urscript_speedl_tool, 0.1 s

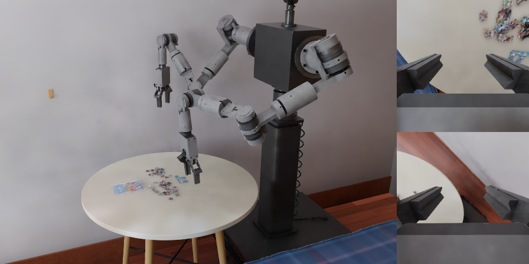R -189 658 2235, 0 100 1, 42 -1 91, 74. L -24 802 1623, 11 99 6, -42 -1 91, 74. Camera 908, 0 34 94, 100 0 0

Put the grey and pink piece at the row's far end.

speedl(in_tool([0.000, 0.000, 0.000, 0.00, 0.00, 0.00]), a=5) # right
rq_move(0) # right
speedl(in_tool([0.137, 0.097, 0.070, 0.03, 0.37, -0.40]), a=5) # left
rq_move(0) # left
